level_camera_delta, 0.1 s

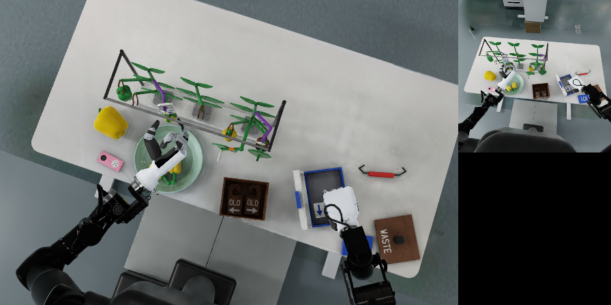R 282 1508 40, -24 97 -4, -14 1 99, 41, tips -27 112 188, -31 175 207, -38 125 157, -59 130 148, -79 136 140. L -157 1323 254, -9 -2 100, 100 -1 9, 45, tips 9 109 197, 11 187 203, 23 127 151, 45 133 146, 66 138 140. Camera 1560, 0 99 13, 100 0 0

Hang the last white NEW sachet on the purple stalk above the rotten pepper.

R500492503499506506484 L500500500500500500506i500500500
